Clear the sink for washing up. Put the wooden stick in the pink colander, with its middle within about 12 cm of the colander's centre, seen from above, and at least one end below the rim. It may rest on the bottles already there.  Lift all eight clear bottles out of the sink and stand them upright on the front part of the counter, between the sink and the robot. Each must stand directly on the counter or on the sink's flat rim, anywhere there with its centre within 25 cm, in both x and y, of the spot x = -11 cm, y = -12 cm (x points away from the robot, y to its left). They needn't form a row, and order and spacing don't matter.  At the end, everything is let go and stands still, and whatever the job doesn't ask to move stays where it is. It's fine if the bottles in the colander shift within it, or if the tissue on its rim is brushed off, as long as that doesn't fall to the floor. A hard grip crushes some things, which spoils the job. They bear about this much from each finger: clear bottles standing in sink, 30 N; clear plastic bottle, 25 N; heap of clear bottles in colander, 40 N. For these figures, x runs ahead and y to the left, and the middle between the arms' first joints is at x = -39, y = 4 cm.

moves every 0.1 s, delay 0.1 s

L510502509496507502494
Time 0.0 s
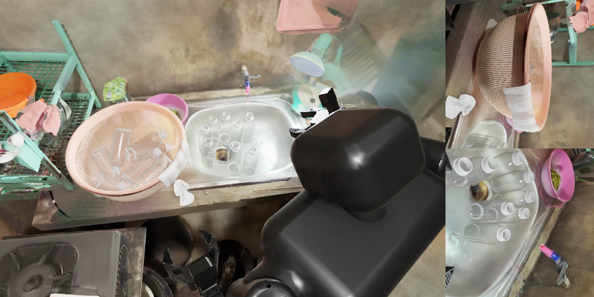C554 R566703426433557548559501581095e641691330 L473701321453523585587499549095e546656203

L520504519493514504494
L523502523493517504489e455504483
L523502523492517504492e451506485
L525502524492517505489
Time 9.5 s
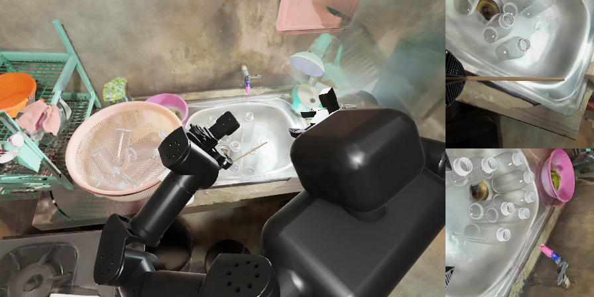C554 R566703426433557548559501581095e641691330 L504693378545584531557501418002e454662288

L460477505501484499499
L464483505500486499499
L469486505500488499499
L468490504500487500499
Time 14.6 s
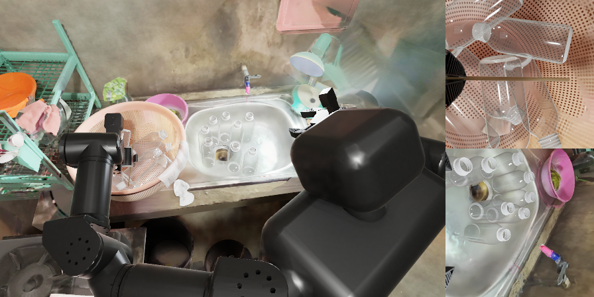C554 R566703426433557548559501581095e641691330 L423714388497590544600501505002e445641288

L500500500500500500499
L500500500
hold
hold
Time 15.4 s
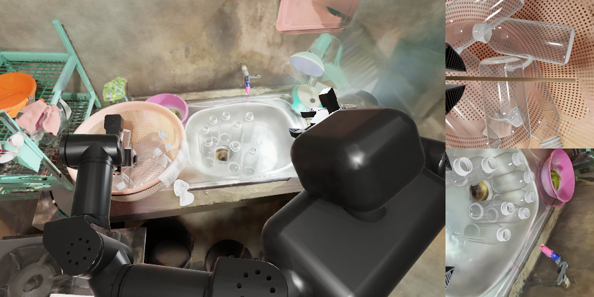C554 R566703426433557548559501581095e641691330 L422714388497590543600501505021e445640287

L503474493500500500518
L504460486500500500512
L503454482502500501517
L506457479503500501512
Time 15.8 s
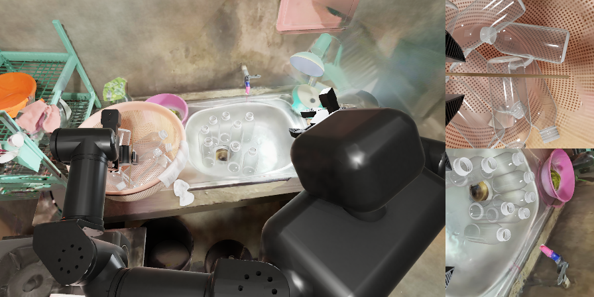C554 R566703426433557548559501581095e641691330 L424703383497590543600500505038e444637284

L508462472504500501519
L510465469505500501514
L510469466506500500520e496488453
L511471465506500500514e499486451
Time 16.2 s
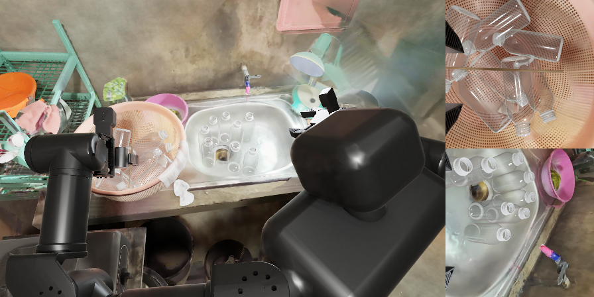C554 R566703426433557548559501581095e641691330 L429687370498587550600499505060e441633267

L509471464505500502520
L512471465506501502514
L506482480504500501510
L501495493
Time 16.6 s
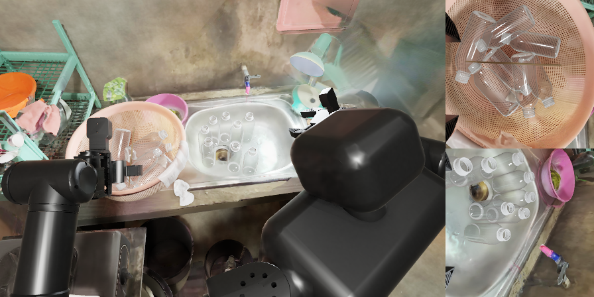C554 R566703426433557548559501581095e641691330 L432677357496583556600501506079e442629251

L502500500
hold
hold
R487506499498501497491
R473513498496501494492
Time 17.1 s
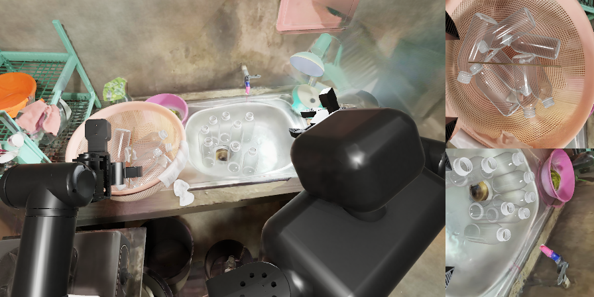C554 R566705426436559548561501580093e640692333 L432677357496583556600501506080e442629250

R463511496496500494493
R476506497497500497500
R476507497497500497491
R472513498496501494491
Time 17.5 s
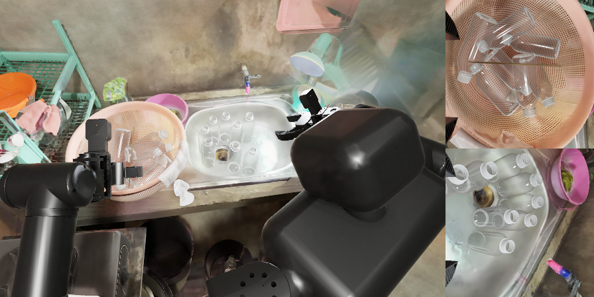C554 R555709425441566546562501578085e633695343 L432677357496583556600501506080e442629250

R464514496497499496493
R479508497496500496500
R493502498496501496500e521482543
R491504505496504493491e510482553
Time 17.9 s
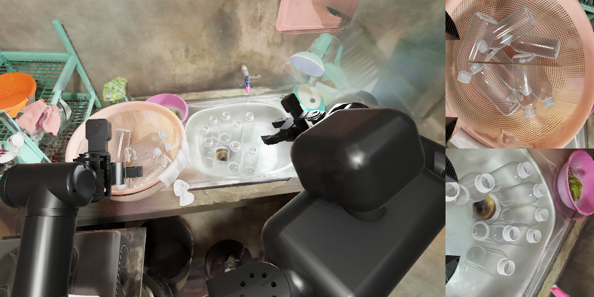C554 R544713423442569543560502580078e629695350 L432677357496583556600501506080e442629250

R478509503494504492491e491485555
R468512501493504491493e474489553
R475509501494502493500e480490541
R473511500495502492491e469495531
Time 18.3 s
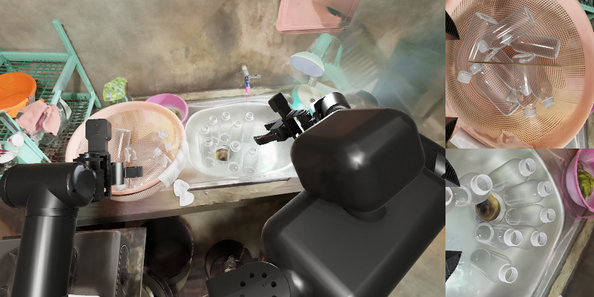C554 R536717423450577539563502578069e625692365 L432677357496583556600501506080e442629250

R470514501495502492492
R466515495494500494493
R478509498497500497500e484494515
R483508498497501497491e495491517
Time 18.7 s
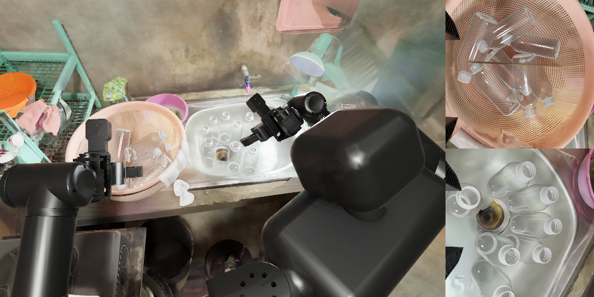C554 R526721423457583536565500576061e613691372 L432677357496583556600501506080e442629250

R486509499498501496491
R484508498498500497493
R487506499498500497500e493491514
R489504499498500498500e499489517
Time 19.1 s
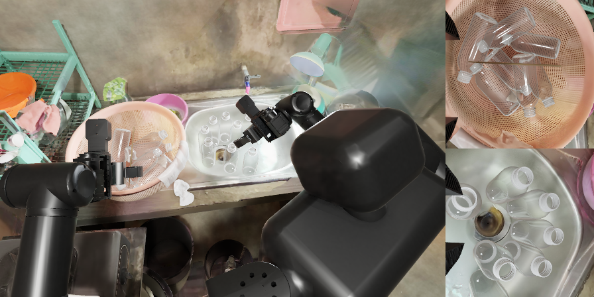C554 R520724422461586534566500575053e609688377 L432677357496583556600501506080e442629250

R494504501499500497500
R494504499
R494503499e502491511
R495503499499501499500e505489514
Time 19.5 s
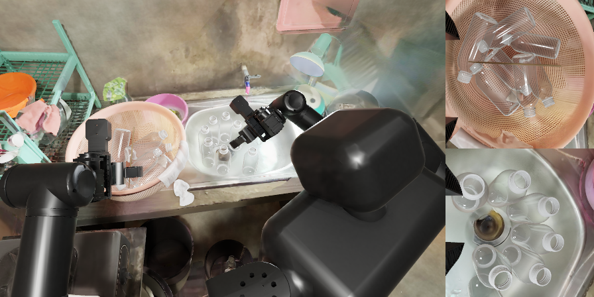C554 R516726422463587532566501575052e608685382 L432677357496583556600501506080e442629250

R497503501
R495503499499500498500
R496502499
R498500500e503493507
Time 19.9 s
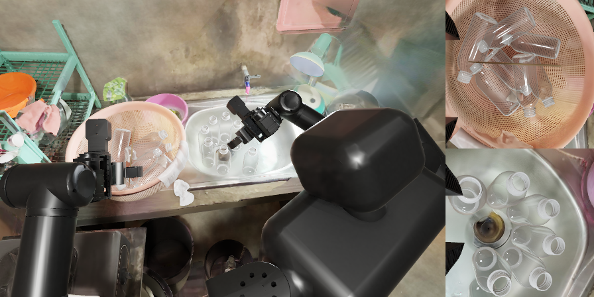C554 R515727422465588532567500575052e608683385 L432677357496583556600501506080e442629250

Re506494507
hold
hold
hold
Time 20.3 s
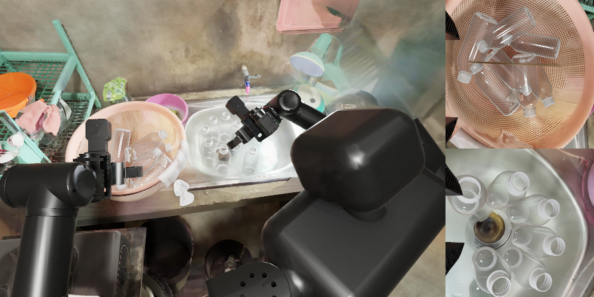C554 R515727422465588531567500575052e608681386 L432677357496583556600501506080e442629250

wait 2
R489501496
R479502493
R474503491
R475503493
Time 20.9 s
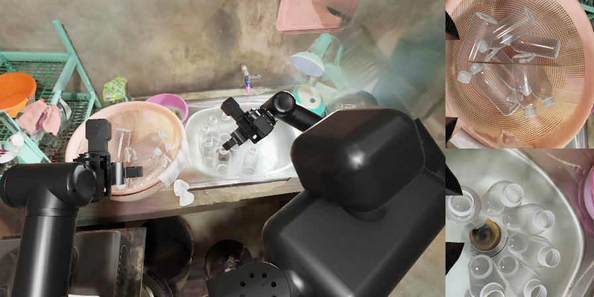C554 R509727420465588531566500575052e604682386 L432677357496583556600501506080e442629250

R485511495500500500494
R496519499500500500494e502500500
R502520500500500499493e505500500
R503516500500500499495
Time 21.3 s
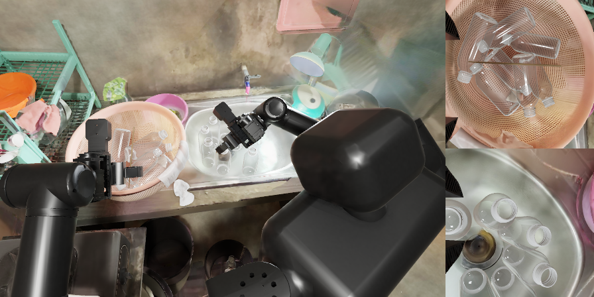C554 R504732419464588531566500575047e600682385 L432677357496583556600501506080e442629250

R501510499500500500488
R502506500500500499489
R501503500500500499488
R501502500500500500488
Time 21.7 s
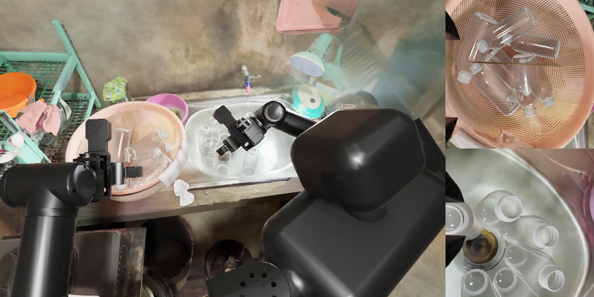C554 R504735419465588531566500575034e601683385 L432677357496583556600501506080e442629250

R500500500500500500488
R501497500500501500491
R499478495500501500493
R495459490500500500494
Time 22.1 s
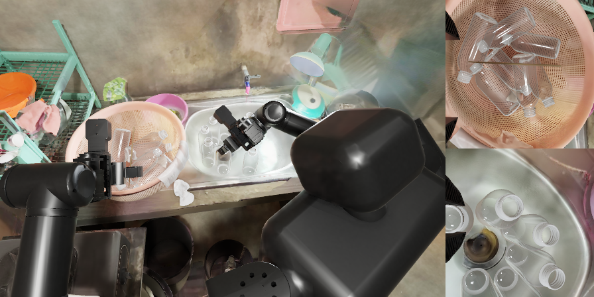C554 R505732418466589532567499574028e600682385 L432677357496583556600501506080e442629250

R490450487500499501494
R490450486500500501504
R490452484e498474526
R490452484e508453544
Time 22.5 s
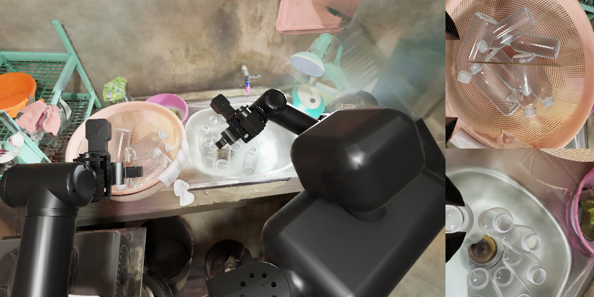C554 R500712410465589529567502574028e596677390 L432677357496583556600501506080e442629250

R496462491503499499500
R496471492503498500500
R498487495
R500496500e502490506
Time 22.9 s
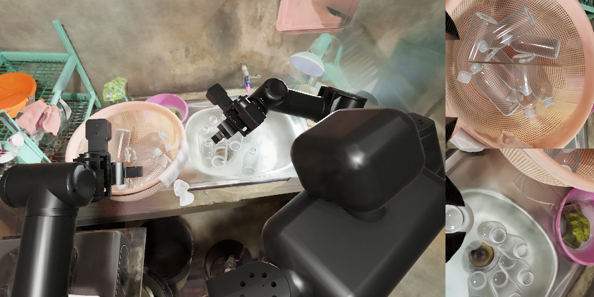C554 R499700407464588531566500575028e598665400 L432677357496583556600501506080e442629250

Re502494504
hold
hold
hold
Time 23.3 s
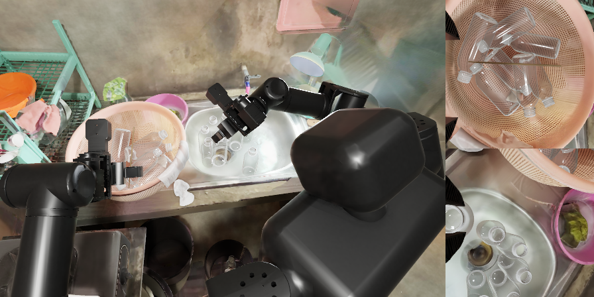C554 R499700407465588531566500575028e598663401 L432677357496583556600501506080e442629250

R494500485500497500500
R488500471500493500500
R486501466500490500500e487491503
R487500469500491500500e488486506
R487500470501491499500
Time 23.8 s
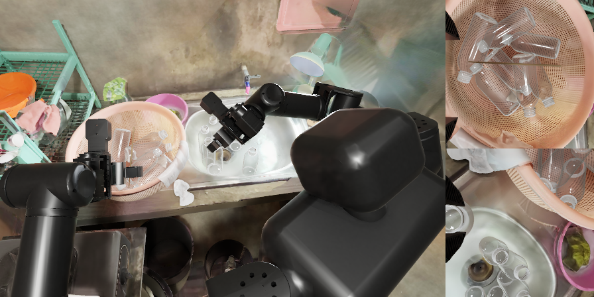C554 R494700397462588527559500581028e594662401 L432677357496583556600501506080e442629250

R486501468500491499500
R487501469500491500500
R487501469501491500500e484485503
R487501469500491500500e484481505
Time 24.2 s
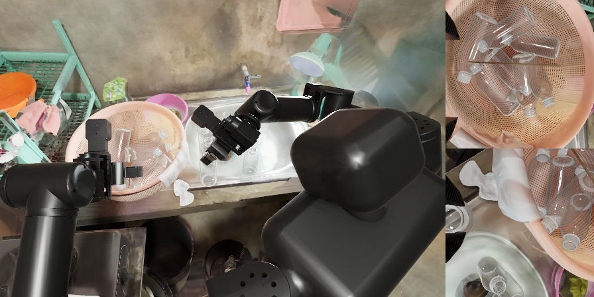C554 R488700381458588521546501589028e587660400 L432677357496583556600501506080e442629250

R488505473501491500500
R489512474501493500500
R494509484500496499500
R499507495e497486506
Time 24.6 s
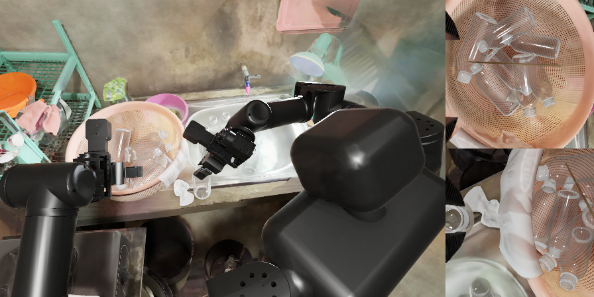C554 R484702372456588518537500593028e582657400 L432677357496583556600501506080e442629250

R500506502e501483508
R501505504502500500507
R500503500
R501501500500500500514
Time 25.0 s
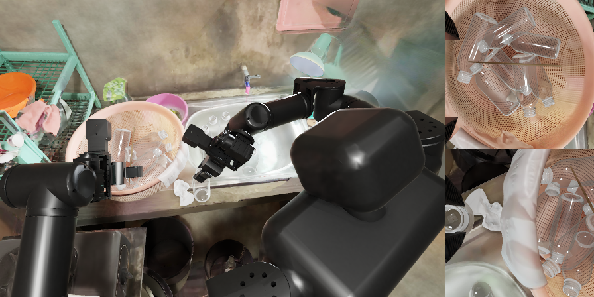C554 R483704372456588518537500593029e581653402 L432677357496583556600501506080e442629250

R501500500500500500514e499487505
R501494501500500500519e498481507
R500486503501500499512
R500475501500500500509
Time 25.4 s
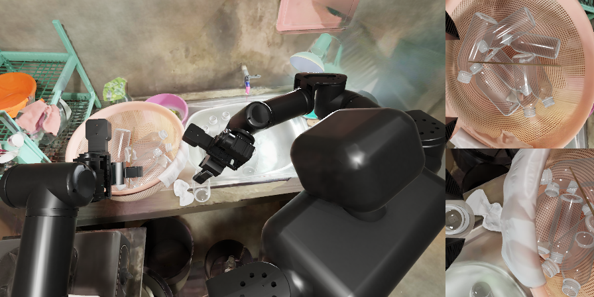C554 R484703372456588517537500593045e581650403 L432677357496583556600501506080e442629250

R499467500500500501505
R498477501
R498493501e498486503
Re499490502
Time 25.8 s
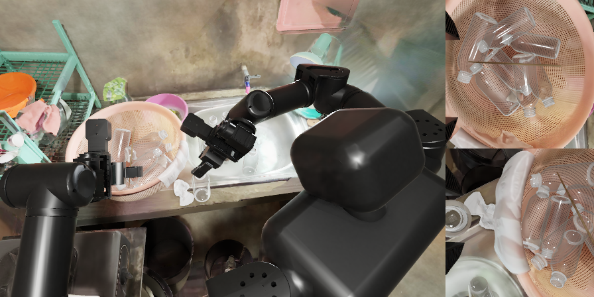C554 R483694372456588517536500593052e580645405 L432677357496583556600501506080e442629250

hold
hold
hold
hold
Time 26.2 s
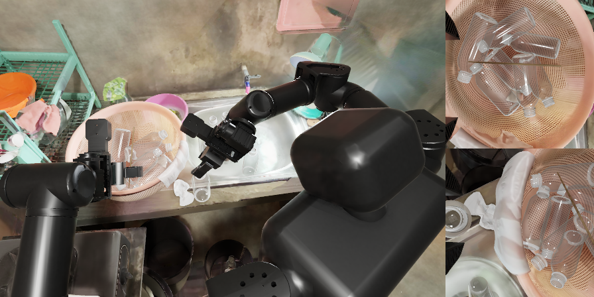C554 R483694372456588517537500593052e580643405 L432677357496583556600501506080e442629250

hold
hold
hold
R501502515500501500500
R502504529500503500500
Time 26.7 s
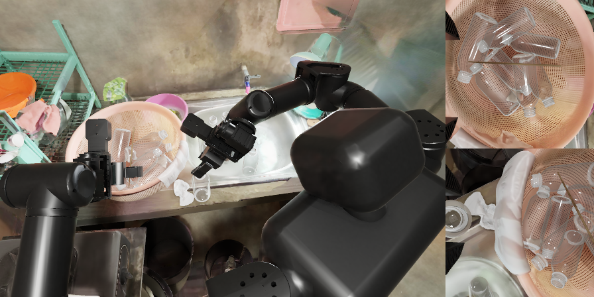C554 R484694372456588517536500593052e581642405 L432677357496583556600501506080e442629250

R503505539501504499500
R502509535500503500500e512492505
R501512536500504500500e512495505
R503515535501504499500
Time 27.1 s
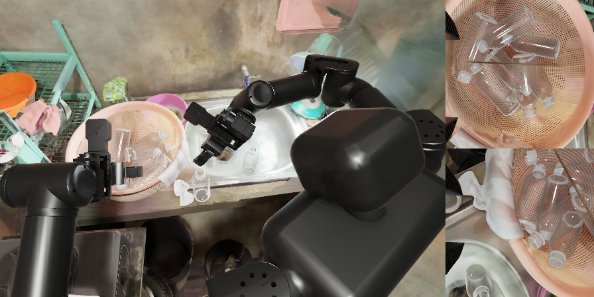C554 R485697386457588518540500592052e586641407 L432677357496583556600501506080e442629250

R503518532501503500500
R503522531500503500500
R504523529500503499500
R504522529500503499500
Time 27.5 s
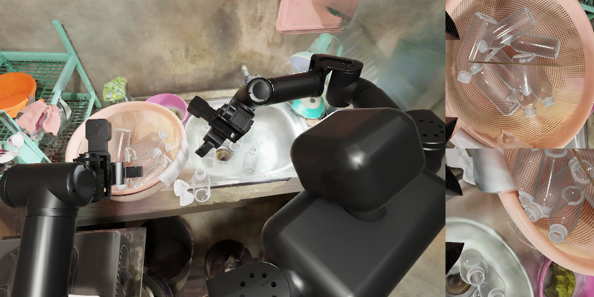C554 R485704399457588521544500590052e589642408 L432677357496583556600501506080e442629250

R503523530500503499500
R504523531500504499500
R504523529500503499500
R504524529500503499500
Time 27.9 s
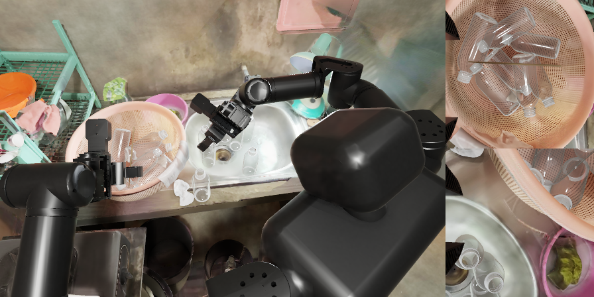C554 R486713410458588522547500588052e590643408 L432677357496583556600501506080e442629250

R503522527500503500500e500510497
R503514517e500509497
R502511512499502500500
R500510514
